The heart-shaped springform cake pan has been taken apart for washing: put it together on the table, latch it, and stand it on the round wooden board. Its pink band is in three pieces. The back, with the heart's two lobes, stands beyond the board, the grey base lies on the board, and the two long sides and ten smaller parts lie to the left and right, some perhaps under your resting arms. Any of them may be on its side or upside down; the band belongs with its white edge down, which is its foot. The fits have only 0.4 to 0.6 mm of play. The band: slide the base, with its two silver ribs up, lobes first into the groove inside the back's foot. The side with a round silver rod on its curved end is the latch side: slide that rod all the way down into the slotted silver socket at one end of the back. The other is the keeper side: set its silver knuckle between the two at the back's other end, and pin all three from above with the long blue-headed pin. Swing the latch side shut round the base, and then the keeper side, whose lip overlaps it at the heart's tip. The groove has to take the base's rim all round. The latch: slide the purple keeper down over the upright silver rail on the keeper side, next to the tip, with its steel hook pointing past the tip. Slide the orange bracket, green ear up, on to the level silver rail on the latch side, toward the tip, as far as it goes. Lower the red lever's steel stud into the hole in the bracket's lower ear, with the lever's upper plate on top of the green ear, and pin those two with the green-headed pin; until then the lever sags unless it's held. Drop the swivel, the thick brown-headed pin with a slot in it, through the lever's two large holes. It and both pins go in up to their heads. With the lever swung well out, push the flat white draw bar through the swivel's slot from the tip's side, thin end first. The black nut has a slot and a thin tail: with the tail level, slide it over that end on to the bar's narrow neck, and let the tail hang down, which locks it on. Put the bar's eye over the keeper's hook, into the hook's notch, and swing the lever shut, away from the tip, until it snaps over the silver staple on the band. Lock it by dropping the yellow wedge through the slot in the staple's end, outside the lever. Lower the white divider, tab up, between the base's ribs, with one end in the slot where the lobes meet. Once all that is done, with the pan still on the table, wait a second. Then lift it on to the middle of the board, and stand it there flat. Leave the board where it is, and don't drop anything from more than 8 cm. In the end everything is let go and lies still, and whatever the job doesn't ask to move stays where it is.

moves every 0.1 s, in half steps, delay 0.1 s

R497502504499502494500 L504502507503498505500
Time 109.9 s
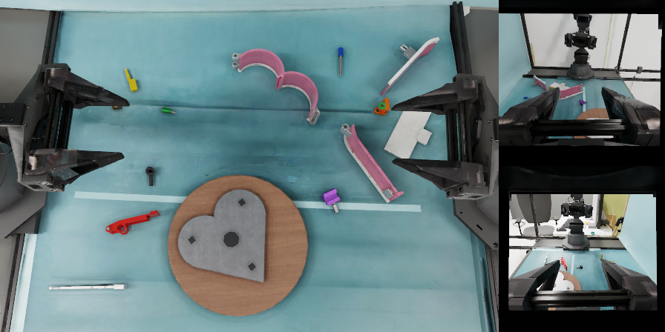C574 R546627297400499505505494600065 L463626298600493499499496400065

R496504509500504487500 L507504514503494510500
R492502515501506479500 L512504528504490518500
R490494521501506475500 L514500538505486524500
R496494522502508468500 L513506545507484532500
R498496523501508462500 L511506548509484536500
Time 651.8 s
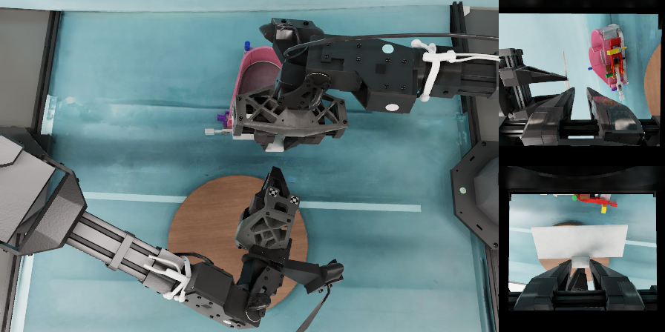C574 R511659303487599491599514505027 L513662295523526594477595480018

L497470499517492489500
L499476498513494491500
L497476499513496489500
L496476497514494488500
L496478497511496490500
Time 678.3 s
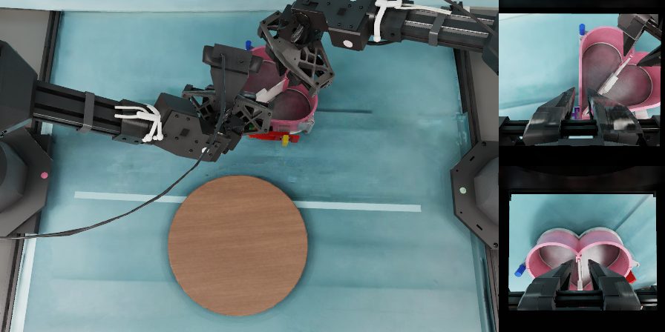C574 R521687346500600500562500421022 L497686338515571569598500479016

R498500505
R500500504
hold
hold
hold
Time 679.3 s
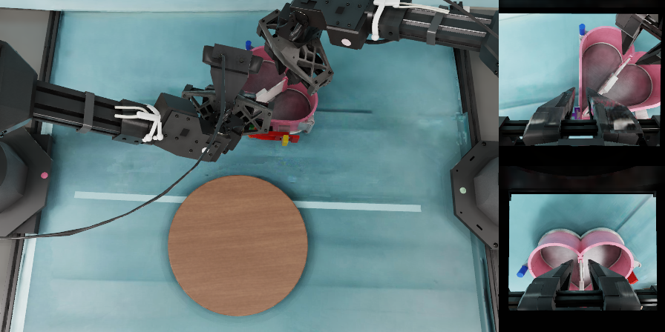C574 R520687347501600500561500421022 L497686338515571569598500479016

hold
hold
hold
hold
hold
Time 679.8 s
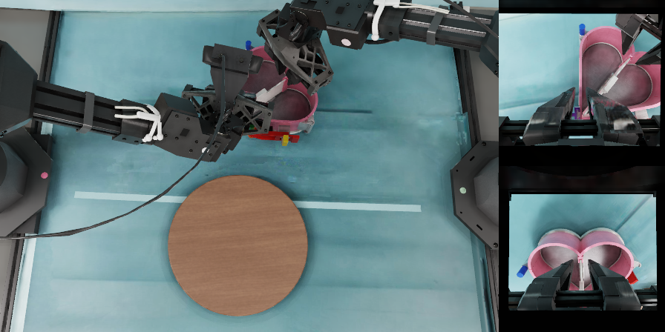C574 R520687347501600500561500421022 L497686338515571569598500479016

R502512499 L504508507
R502522499 L503516514
R502526499 L504518518
R507526496 L504514521
R510524497 L502510521
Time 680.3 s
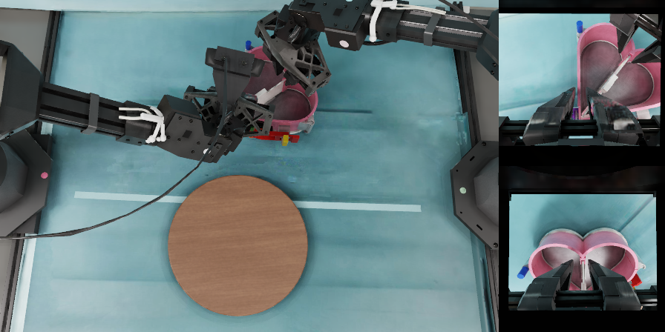C574 R519689348500600501561501421022 L498688339515571569597501477016

R510524497 L504508521
R509522496 L504508521
R509520496 L504506518
R509520496 L504504518
R509520496 L504504518
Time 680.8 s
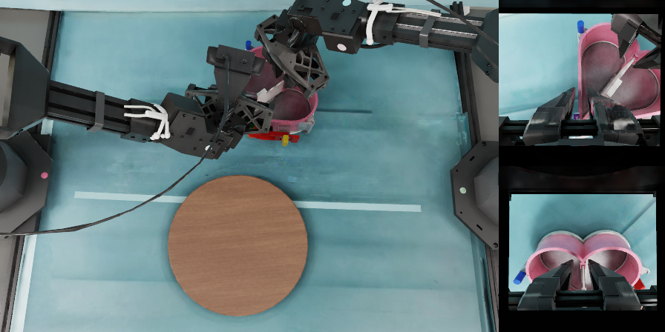C574 R519692348499600501561501421022 L498690341515571569597502477016

R509520496 L504506518
R509518496 L504504513
R511514495 L504502512
R512510496 L504502509
R510510497 L503502510
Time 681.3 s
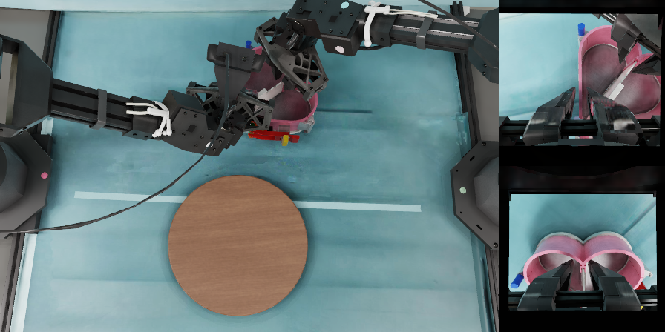C574 R519694348500600501561501421022 L498691342515571569597501478016

R510510497 L504500507
R510510497 L502502508
R508506498 L503500505
R504502500 L502498504
hold
hold
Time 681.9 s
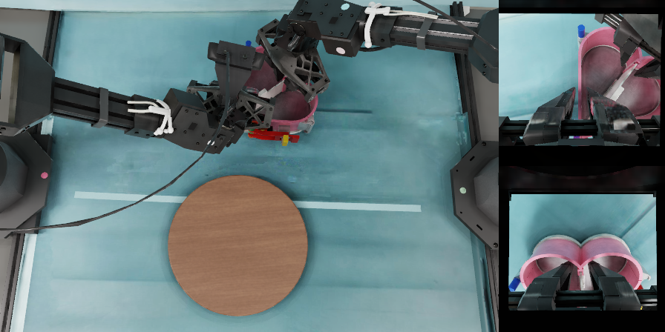C574 R521695347501600500561500421022 L498691343515571569598501478016

hold
R501502497500500500487 L500500500500500500491
R501502497500500500487 L499500503500500500491
R499498498500500500493
hold
hold
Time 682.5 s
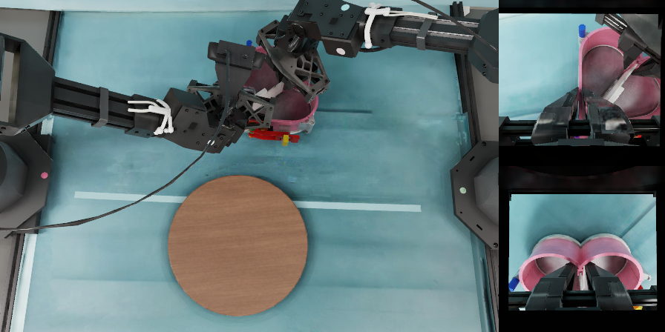C574 R520695347500600500561500421011 L498691343515571569598501478004

hold
R500500500500500500490 L500500500500500500496
R498500501500500500490
R501500502500500500493
R501498502500500500493
R501500502500500500493
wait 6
R501488502 L500488500
R501476502 L500476500
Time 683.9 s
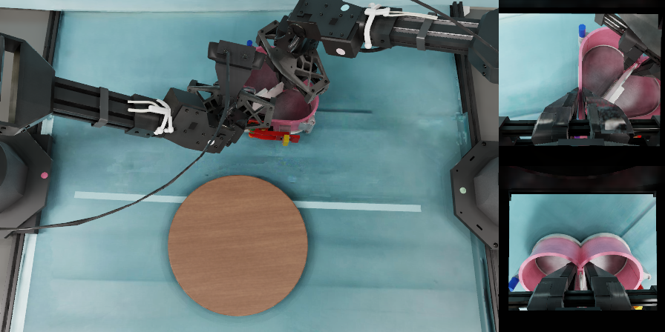C574 R520695347501600500561500421008 L498691343515571569598500478003

R499464503 L500464500
R499456503 L498454501
R499448503 L496448502
R498446501 L496446500
R496444488 L494446487
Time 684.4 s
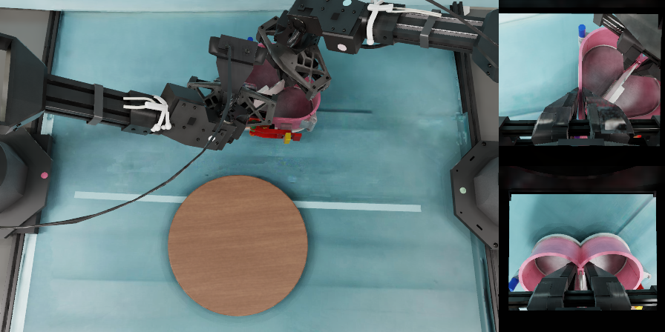C574 R520690346502600499561499421008 L499686343514572568598501478003

R494444479 L493444477
R490454453 L489456452
R487464435 L487466433
R491476442 L487478442
R490480436 L486482436
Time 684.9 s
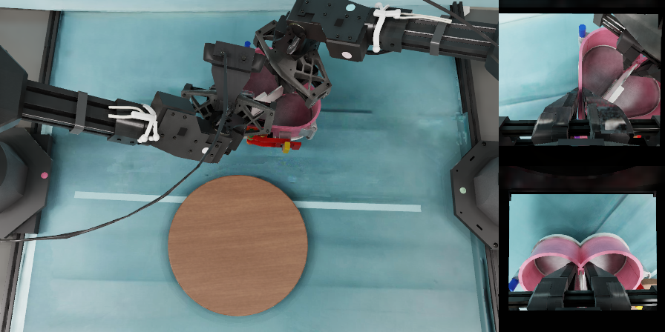C574 R519685337502600499561498421008 L497681333514572568598501479003

R487482430 L485486429
R489484438 L486486440
R488484432 L485488434
R487484428 L485486429
R489484438 L485486438
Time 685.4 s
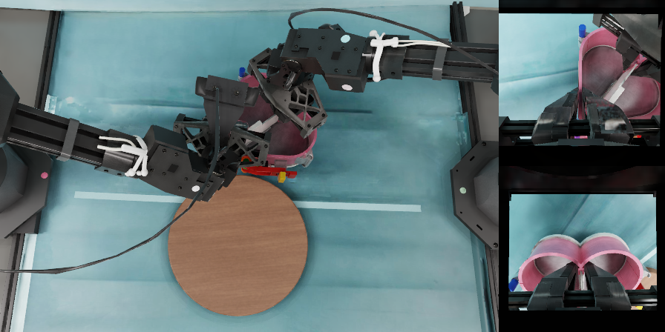C574 R516685325502600500561498421008 L495680322514571569598501479003

R488482432 L484486432
R486482427 L484486428
R488484436 L487488437
R488484432 L487488433
R489484425 L486488427
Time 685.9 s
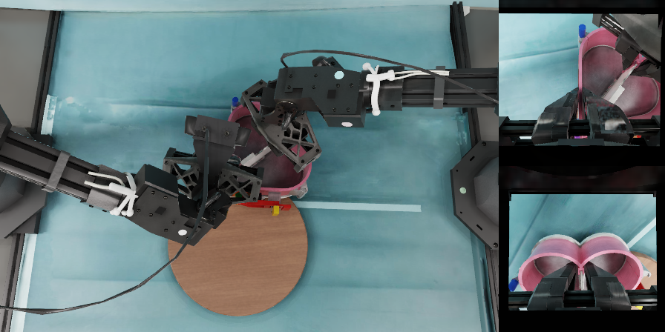C574 R513684310502600500561499421008 L491680307514571569598501479003

R490486436 L487490437
R489488429 L485494429
R487488426 L484496428
R487490435 L487496437
R488492428 L485498429
